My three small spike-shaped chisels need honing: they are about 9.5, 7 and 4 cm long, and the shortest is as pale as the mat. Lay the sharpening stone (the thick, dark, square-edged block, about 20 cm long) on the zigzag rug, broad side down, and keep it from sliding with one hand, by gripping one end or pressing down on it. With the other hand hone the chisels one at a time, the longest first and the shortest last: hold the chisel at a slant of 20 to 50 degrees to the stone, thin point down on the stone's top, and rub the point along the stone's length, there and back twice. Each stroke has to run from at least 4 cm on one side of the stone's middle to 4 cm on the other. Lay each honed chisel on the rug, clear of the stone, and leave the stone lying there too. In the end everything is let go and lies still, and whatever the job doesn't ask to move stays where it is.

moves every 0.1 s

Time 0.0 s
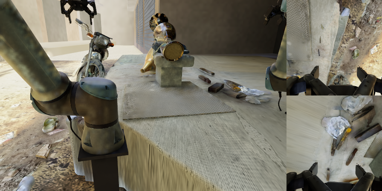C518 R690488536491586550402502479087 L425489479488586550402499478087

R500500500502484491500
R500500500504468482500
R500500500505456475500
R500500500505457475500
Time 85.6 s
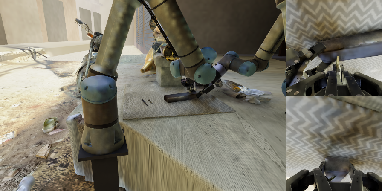C518 R572583496429567478530500405057 L566575502497568573400500496010

L494500498
L488500496501500500490
L486500495
L485500495502500500490
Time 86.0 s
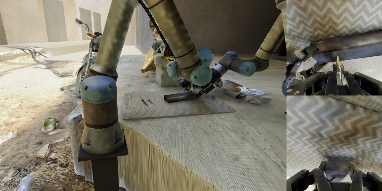C518 R572583496429567478530500405057 L562575501497567574400500496010

L485500495
L490500496
L489500496501500500490
L488500496
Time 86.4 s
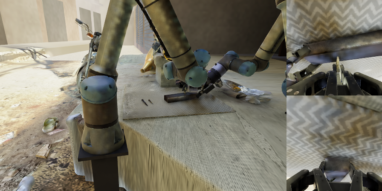C518 R572583496429567478530500405057 L557575500497566575400500496010

L484500495502500500490
L485499495
L485499494
L485499495501500500490
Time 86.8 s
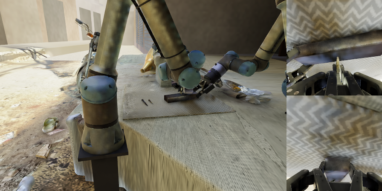C518 R572583496429567478530500405057 L552575498497565576400500496010

L489500496
L489500496502500500490
L488499496
L484499495
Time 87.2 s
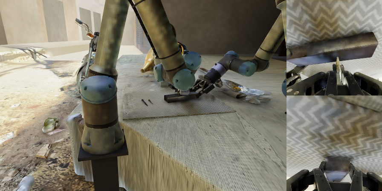C518 R572583496429567478530500405057 L548575496497564577400500496010

L485499495501500500490
L485500495502500500490
L485500495
L488500496
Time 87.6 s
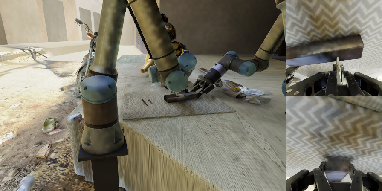C518 R572583496429567478530500405057 L541576495497563578400500496010

L487485495
L485471495
L470460490
L459461487
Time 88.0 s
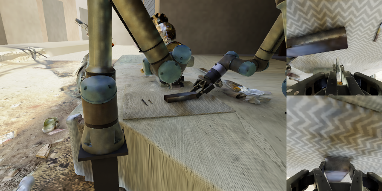C518 R572583496429567478530500405057 L533566492497563578400500496010

L469475490
L488490496
hold
hold
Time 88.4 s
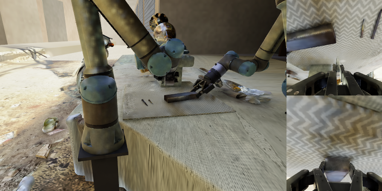C518 R572583496429567478530500405057 L528561490497563578400500496010

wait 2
L497506500498499500490
L489522500490495499490
L480542499479489498490
L474554496471485496490
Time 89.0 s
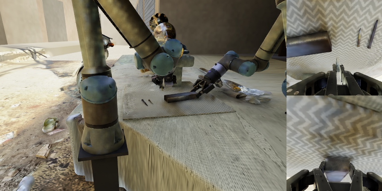C518 R572583496429567478530500405057 L523571490492575566401500488010

L475554492469483495490
L479544489473485494490
L488528492482489495490
L494512496492495497490
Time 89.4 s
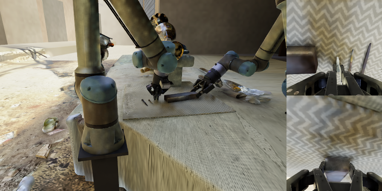C518 R572583496429567478530500405057 L517586487488591539404500471010

L499503499
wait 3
L500501500
hold
L500502500
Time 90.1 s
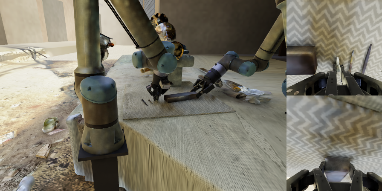C518 R572583496429567478530500405057 L517586487489592538404500471010

L500502500
L500503500
L500503500
L499503500
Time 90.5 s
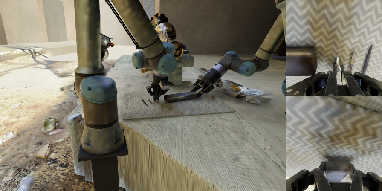C518 R572583496429567478530500405057 L517587487489592538404500471010

L499503500
L500503500
L500503500
L500500500
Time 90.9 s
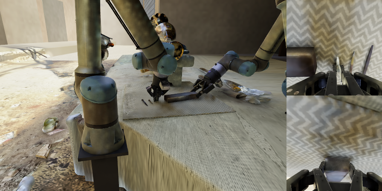C518 R572583496429567478530500405057 L517587487489592538404501471010

hold
hold
hold
hold
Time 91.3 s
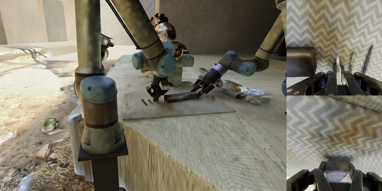C518 R572583496429567478530500405057 L516587487488592538404500471010

R500500500500500500530 L501499500500500500514
R500500500500500500530 L500499500500500500511
R500500500500500500530 L500499500500500500511
R500500500500500500524
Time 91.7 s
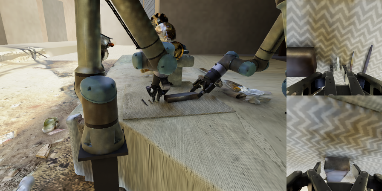C518 R572583496429567478530500405081 L517587487488592538404500471022

R501498501500500500512 L500498500
R502497501 L500497500
R514481505 L500475500
R525466508 L500454501
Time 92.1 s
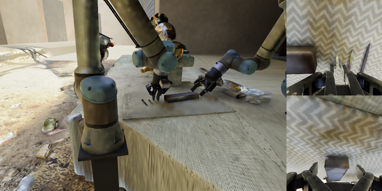C518 R575579497429567477530499405087 L516582487488592538404500471021

R534453511 L501436501
R535452511 L500437500
R534453512 L500437500500500500540
R532454512 L500438500500500500540
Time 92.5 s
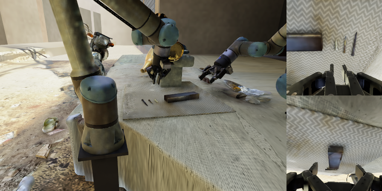C518 R588562501429567477530499405087 L516559487488592538404500471027

R519472507 L501461500500500499540
R508488503 L500483500500500499540
L500500500500500500540
L499500500500500501530
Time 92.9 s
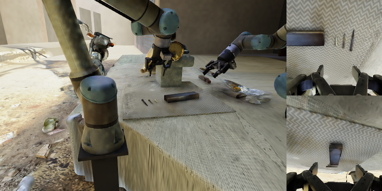C518 R591557502429567478530500405087 L517552487489592538404501471075

L500500500500500500519
L500500500500500500507
hold
hold
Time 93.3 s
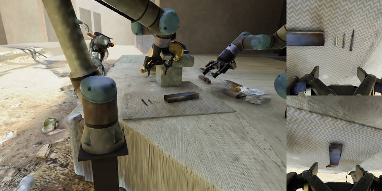C518 R591557502429567478530500405087 L517552487489592538404500471087

hold
hold
hold
hold
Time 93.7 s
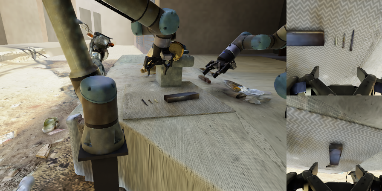C518 R591557502429567478530500405087 L517552487489592538404500471087

hold
hold
hold
hold
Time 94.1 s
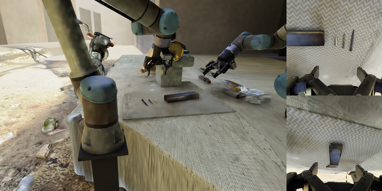C518 R591557502429567478530500405087 L517552487489592538404500471087

hold
hold
hold
hold
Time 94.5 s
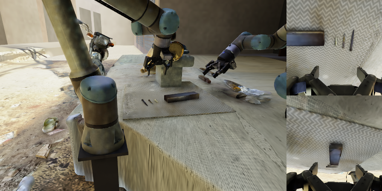C518 R591557502429567478530500405087 L517552487489592538404500471087

done
